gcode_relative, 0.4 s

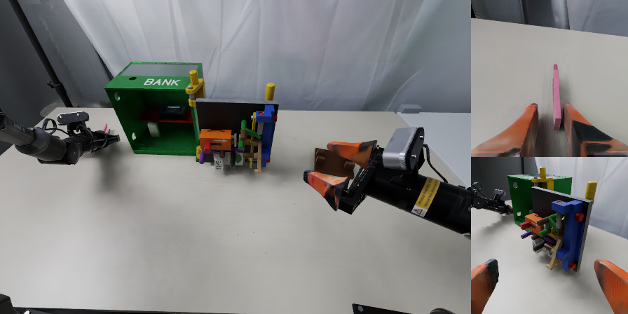R 258 -178 204, 68 70 -20, 72 -70 -2, 99. L 555 446 23, 86 15 -48, 18 -98 1, 23. Camera -14 -12 481, 72 0 -70, 0 -100 0

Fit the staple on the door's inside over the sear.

T1 G91 G1 X0.1 Y0.0 Z-0.4 A0.0 B-0.2 C0.0 S99.7
T2 G91 G1 X5.4 Y0.9 Z-2.8 A0.0 B0.0 C0.0 S21.6
